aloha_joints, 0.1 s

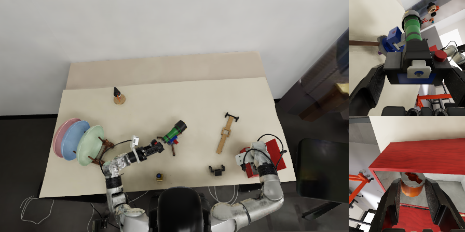R joints -53 -83 65 19 -9 1 79, 222 -375 59, -18 -28 -94, 98 0 -19, 31. L joints -28 30 13 8 -64 74 -35, 309 82 106, 40 -90 -16, -36 -32 88, 72. Camera 29 24 1023, 43 -3 -90, -3 -100 1
[-0.488, 0.530, 0.227, 0.139, -1.112, 1.295, -0.608, 0.86, -0.931, -1.447, 1.131, 0.330, -0.162, 0.025, 1.377, 0.37]

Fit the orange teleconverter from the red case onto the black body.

[-0.488, 0.530, 0.227, 0.139, -1.112, 1.295, -0.608, 0.36, -1.025, -1.520, 1.075, 0.250, -0.089, 0.016, 1.521, 0.00]
